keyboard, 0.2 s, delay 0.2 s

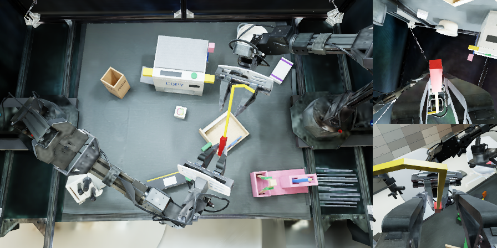R 109 638 202, -45 -7 -89, -86 29 41, 34. L 97 715 117, 49 34 80, -87 29 41, 15. Camera 906, 0 97 25, 100 0 0

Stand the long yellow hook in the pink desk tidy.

R> x34 L> x15
